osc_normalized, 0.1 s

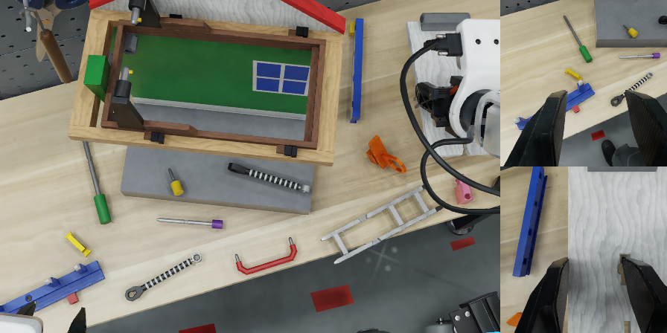R 345 -221 63, 58 3 -81, -15 -98 -15, 40. L 192 231 137, 74 -28 -62, -35 -94 0, 43. Camera 116 59 791, 26 -6 -96, -24 -97 0

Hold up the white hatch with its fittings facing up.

[0.001, -0.002, 0.000, 0.000, 0.000, 0.000, 1.00, 0.000, 0.000, 0.000, 0.000, 0.000, 0.000, -0.08]
